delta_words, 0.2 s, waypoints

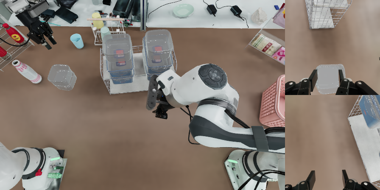R 60 642 232, -32 94 13, 12 -10 99, 57. L -470 612 553, 36 87 -35, -9 -34 -94, 46. Camera 909, 0 91 40, 100 0 0

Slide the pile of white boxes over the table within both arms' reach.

R left 14 down 38 near 22 tipaway 1 cw 1 close 1 L left 50 down 35 away 10 cw 1 close 1
